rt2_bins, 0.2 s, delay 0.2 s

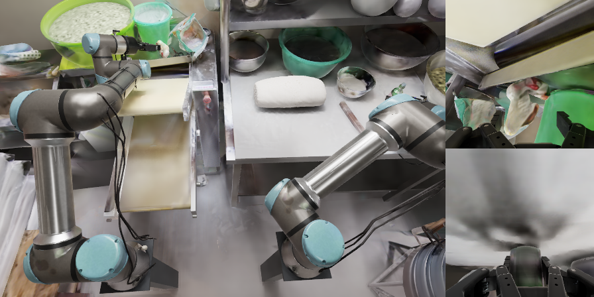R 690 -918 28, 83 -8 -55, 9 100 0, 48. L 930 254 207, 61 -61 -50, 58 78 -23, 82. Camera -115 -24 943, 52 -2 -85, -6 -100 -1

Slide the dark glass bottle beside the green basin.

0 128 128 127 128 128 128 38 127 125 128 127 128 136 17
